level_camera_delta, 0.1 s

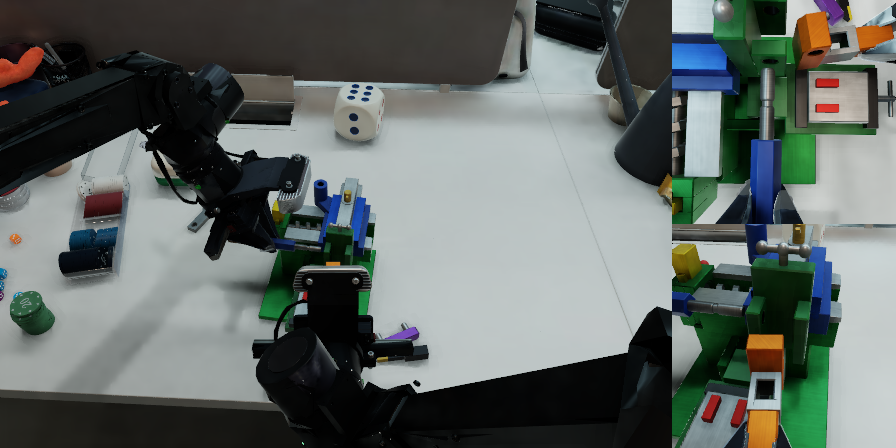R -3 519 346, 0 35 94, 100 0 1, 14. L -84 493 427, 49 87 -8, -16 0 -99, 14. Camera 616, 0 73 68, 100 0 0

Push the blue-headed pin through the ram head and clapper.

R501498502500500500486 L500500500500500500486
